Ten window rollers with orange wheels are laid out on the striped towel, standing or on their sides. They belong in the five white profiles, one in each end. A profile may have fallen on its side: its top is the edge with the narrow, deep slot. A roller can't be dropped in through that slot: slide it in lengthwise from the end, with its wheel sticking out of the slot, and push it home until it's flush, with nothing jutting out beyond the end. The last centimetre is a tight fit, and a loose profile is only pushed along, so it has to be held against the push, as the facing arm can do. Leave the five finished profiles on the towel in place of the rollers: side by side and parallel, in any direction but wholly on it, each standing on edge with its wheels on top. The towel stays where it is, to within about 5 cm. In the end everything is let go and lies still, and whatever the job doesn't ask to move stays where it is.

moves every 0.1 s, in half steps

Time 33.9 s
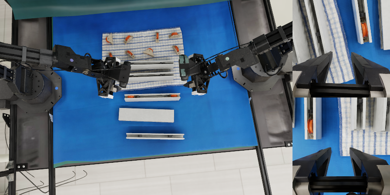C578 R535722317456590497496501600031 L473722315541591494479503402032

R496510641495502497500 L508504621496532507500
R490510640495502497500 L508502619495532505500
R491510638493504497500 L509498617494534501500
R489510638493504497500 L510496619494536501500
R490508640494502499500 L508502605494532499500
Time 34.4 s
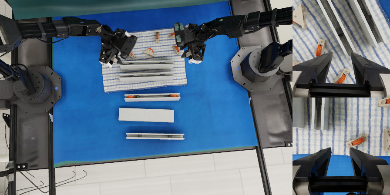C578 R533725348458591496492501600031 L475724342534592481451500413032

R490508640 L509510590494528499500
R492512623496502499500 L507524558496518499500
R491516603 L506534534498510499500
R493518565 L493540506496504501500
R494516536 L483540488493500504500
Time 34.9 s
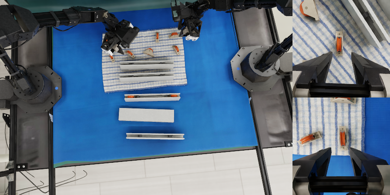C578 R532728371460591494492503600031 L476731352531592476442498419032

R495508515 L492518494496500501500
R497502505 L508494506499500496500
R497498505 L510488508
R497496503 L505490505
R497496503 L500494502
